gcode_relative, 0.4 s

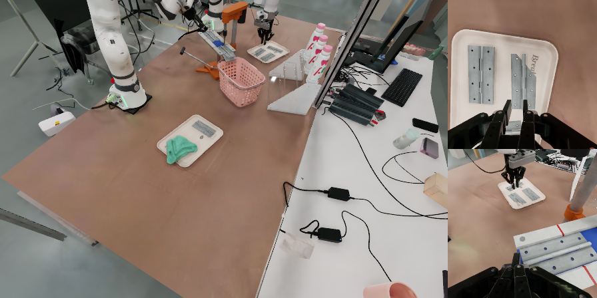R 142 95 218, 54 46 -71, 65 -76 0, 0. L 468 416 75, 0 0 -100, -97 24 0, 22. Camera 845 -1154 858, -22 54 -81, 90 44 5

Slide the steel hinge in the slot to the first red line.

T1 G91 G1 X33.0 Y-22.1 Z-0.3 A0.0 B0.0 C0.0 S0.0
T2 G91 G1 X0.1 Y0.1 Z0.5 A0.0 B0.0 C0.0 S22.2
